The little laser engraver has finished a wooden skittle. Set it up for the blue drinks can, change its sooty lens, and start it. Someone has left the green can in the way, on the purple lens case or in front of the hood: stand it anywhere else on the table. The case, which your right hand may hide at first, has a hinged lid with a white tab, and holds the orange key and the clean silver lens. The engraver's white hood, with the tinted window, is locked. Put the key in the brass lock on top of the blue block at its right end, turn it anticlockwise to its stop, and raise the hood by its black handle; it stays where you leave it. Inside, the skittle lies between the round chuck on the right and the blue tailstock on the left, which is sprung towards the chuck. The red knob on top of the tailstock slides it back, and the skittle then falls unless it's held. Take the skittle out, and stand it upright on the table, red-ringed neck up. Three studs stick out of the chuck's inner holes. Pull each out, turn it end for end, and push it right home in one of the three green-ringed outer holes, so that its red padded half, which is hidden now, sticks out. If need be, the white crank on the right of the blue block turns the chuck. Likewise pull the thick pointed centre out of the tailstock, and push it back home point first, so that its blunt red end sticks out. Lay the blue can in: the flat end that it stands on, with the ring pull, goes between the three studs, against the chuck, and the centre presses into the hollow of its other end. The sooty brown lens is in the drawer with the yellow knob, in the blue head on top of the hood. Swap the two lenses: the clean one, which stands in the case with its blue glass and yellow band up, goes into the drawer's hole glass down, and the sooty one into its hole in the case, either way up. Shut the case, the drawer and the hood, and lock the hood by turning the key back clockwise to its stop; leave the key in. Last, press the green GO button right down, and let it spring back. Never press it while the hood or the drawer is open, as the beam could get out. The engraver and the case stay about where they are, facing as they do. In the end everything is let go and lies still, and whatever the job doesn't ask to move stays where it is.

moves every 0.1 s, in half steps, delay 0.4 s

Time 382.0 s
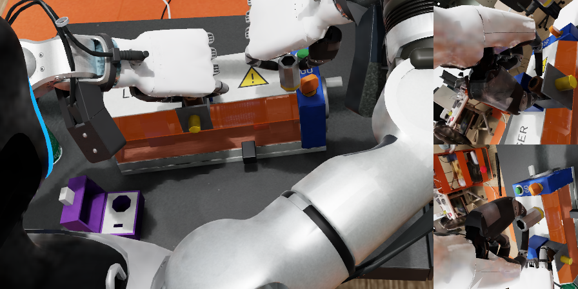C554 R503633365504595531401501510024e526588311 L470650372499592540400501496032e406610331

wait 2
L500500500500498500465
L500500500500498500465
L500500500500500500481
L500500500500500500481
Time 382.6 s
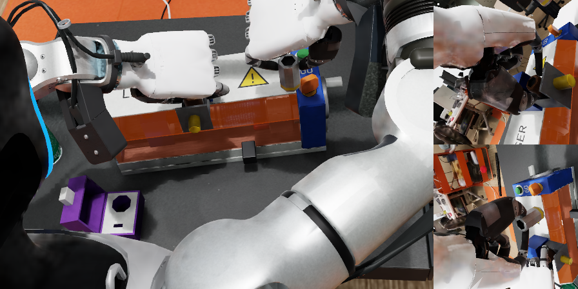C554 R503633365504595531401501510024e526588311 L470650372499592540400501496032e407610331

L500500500500500500481
hold
hold
hold
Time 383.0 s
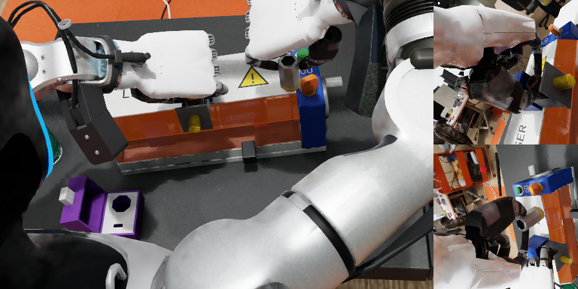C554 R503633365504595531401501510024e526588311 L470650372499592540400501496023e406610331

hold
L500480498
L498462498
L496448496
L490444497500496500490
R473494507500496500490 L471466489500486500490
R443488514500494500490 L456486483500478498490
R423482518500490502490 L451498477500474496490
R441480514502492504490 L470494485502482496490
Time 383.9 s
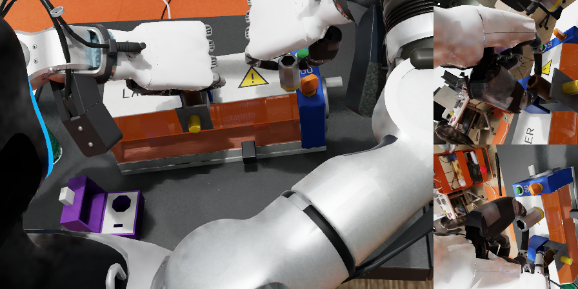C554 R503633365504595531401501510024e525588312 L469644372498591541400500495023e405609331

R441488514502494502490 L470498485502482496490
R431494515502492502490e476492521 L462506482502476498490
R411494517502490504490e467492526 L449514477502472500490
R443498512502494502490 L468502487506480497490
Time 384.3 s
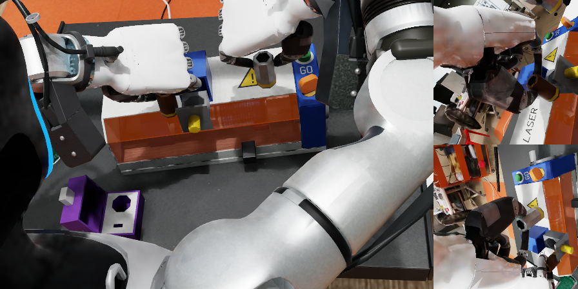C554 R493631368502595531400500506024e522588315 L461644368492592539402499482023e399610328

R445520508498492502490 L468508487506480497490
R441530510500492500490 L462518482504474500490
R433540513500492500490 L451526475504470500490
R459548510 L455530473506468499490
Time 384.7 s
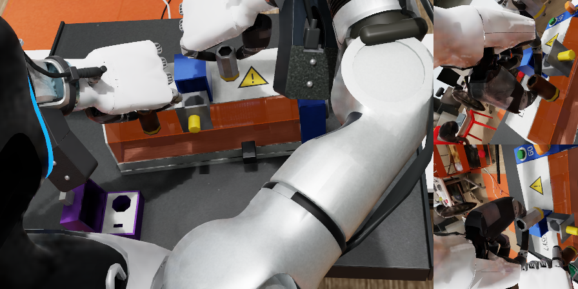C554 R482631370500595532400499502024e518588319 L454647364487592537405499469023e394613323

R475550507 L454538469506468499490
R490544505 L465534474506472499490
R490524503 L473538475506476499490
R492506503 L480538478504478500490
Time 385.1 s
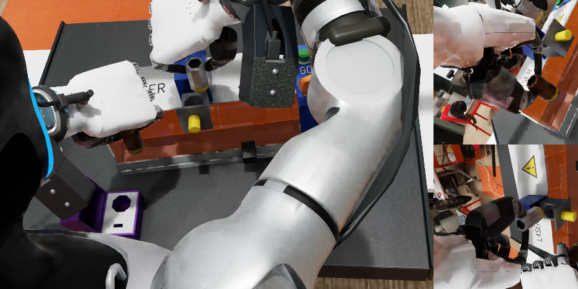C554 R472637371497595531400498498024e515591321 L447653359481592534411499454023e391617317

R494500501 L482538478504482502490
R494502501 L484532484504486502490
R494500501 L489522489502490502490
R496500500 L493520491
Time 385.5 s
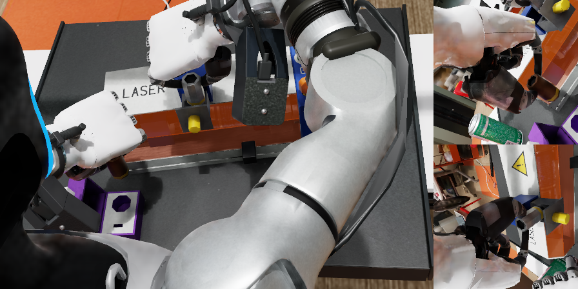C554 R471643372498595531400498499024e514594322 L441661354476592530421500439023e389623310

L499520492
L499522492e504514479
R498498502 L501520494e504514481
R498498500 L500516496502500502490
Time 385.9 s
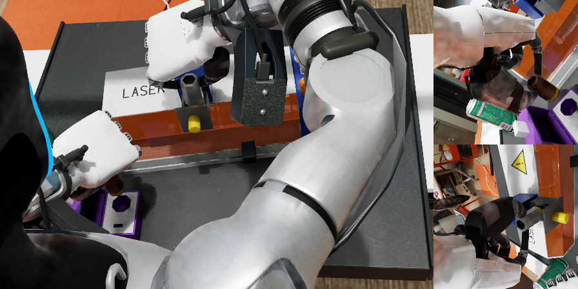C554 R471643372498595531400499498024e514594322 L439665353473592530426500433023e390627306

R498498500 L500514498
L501516494
L501514492
L503508492
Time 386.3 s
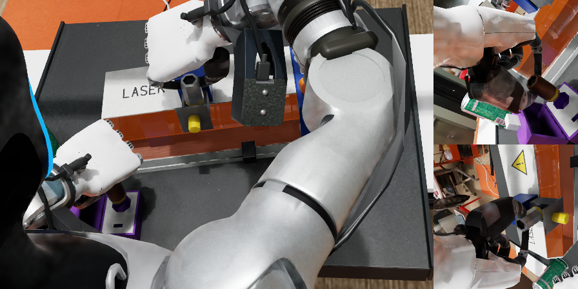C554 R471643372498595531400499498024e514594322 L438669352473592529426499432023e391629304

L505504491
L505504491
L505504491
L503502494
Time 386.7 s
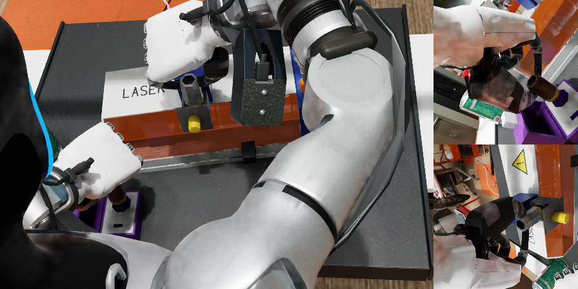C554 R471643372498595532400499498024e514594322 L438670352472591529427500432023e391629303

L504500496
L502498496
hold
hold
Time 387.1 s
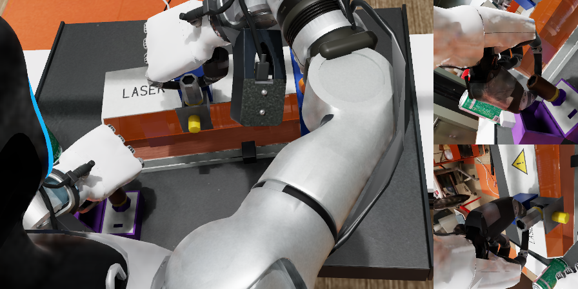C554 R471643372498595531400499498024e514594322 L438671352472591530426499432023e391629303

hold
hold
R498502500502498502490 L498504500506498497490
R498506500 L498508498510498495490
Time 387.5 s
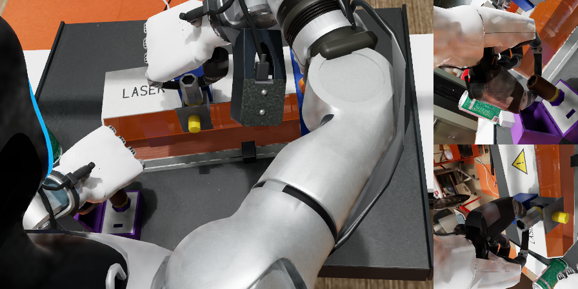C554 R471643372498595531400499498024e514594322 L438671351473592530426500433023e391630302

R498510502 L498510500510500495490
R502518502 L500510504
R502522500 L500512504
R502526498 L500516500
R502522498 L500512500
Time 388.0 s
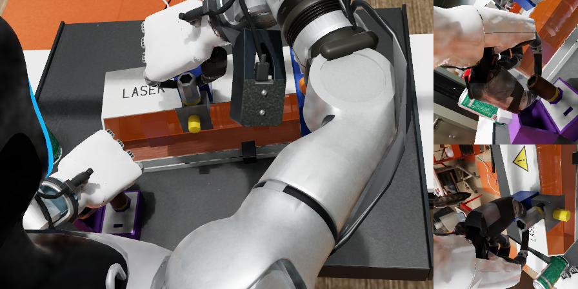C554 R470643372497594533400498497024e514595322 L438672350475591533426504432023e390630300

R502522496 L502514500
R502524496 L502516500
R502526496 L500514500
R501530494 L500514500
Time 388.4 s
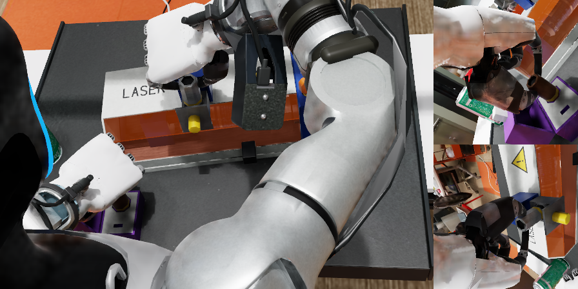C554 R470645373497594533400497497024e514596322 L438674351475591534426505433023e390630299

R499530494 L502516500
R500526496 L502518500
R502526496 L500516500
R502520496 L500510498
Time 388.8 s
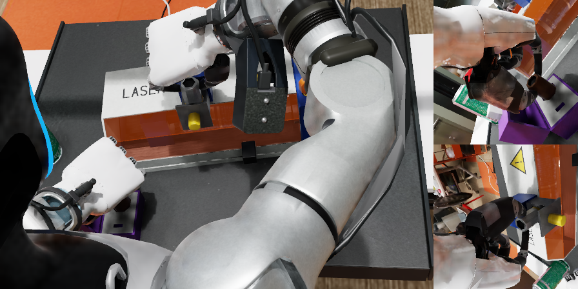C554 R470647373497594534400498497024e514596322 L438676351475591534426505433023e391631299

R502516496 L500506498
R502512496 L502504498
R501512494
R501512494
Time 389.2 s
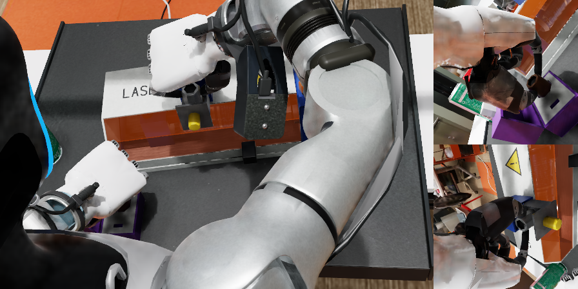C554 R470649373497594533400498497024e513598322 L438678351475591534426505433023e391632298

R499512494
R500510496
R500506496
R500504496
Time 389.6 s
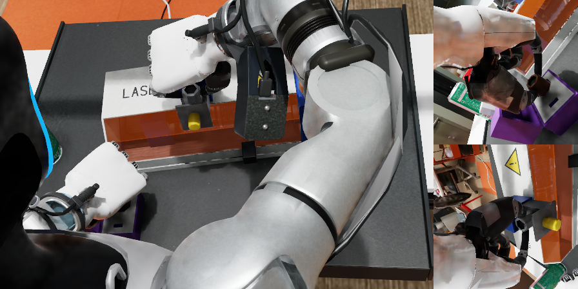C554 R470650373497594533400497497024e513598322 L438678351475591534426505433023e391632298

hold
hold
hold
hold
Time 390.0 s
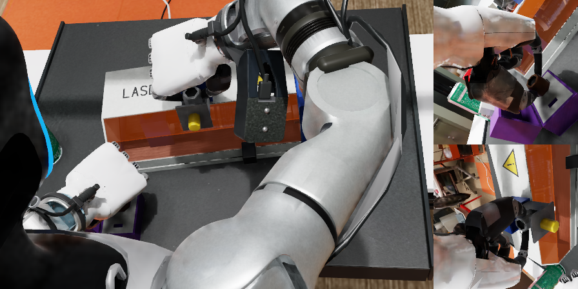C554 R470650373497594533400498497024e513598322 L438678351475591534426505433023e392632298

R500500500500498500516 L500500500498500500515
R500500500500498500516 L500500500498500500515
R500500500500500500512 L500500500498500500511
R502500504502500500505 L500500500500500500505
R502498504
R500498504
R502498504
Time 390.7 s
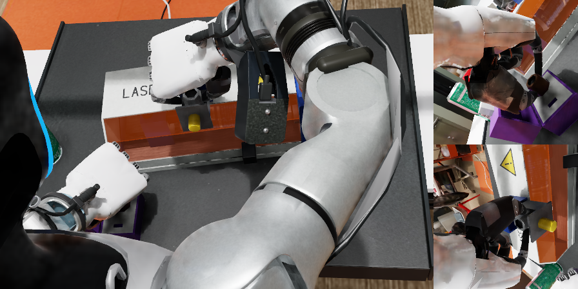C554 R470651372497595532400498496029e513598322 L438679351475591534426505433027e392632298

hold
hold
R502478500 L500480502
R502458498 L500462502
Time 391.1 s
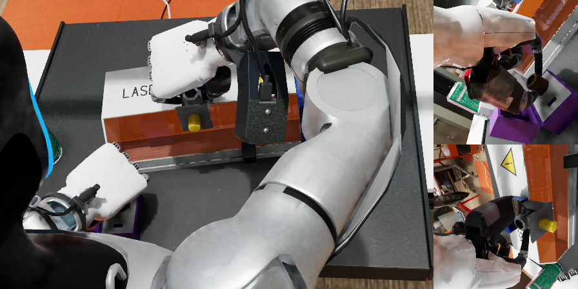C554 R470651372497594533400498496029e513598322 L438679351475591534426505433027e391632298

R497438468 L499436506497492494500
R490430439498496504500 L495422511495486486500
R485448415499492508500 L489424511490482483500
R482472405497490508500 L483430512490480481500
R484486407497490510500 L481436512490480479500
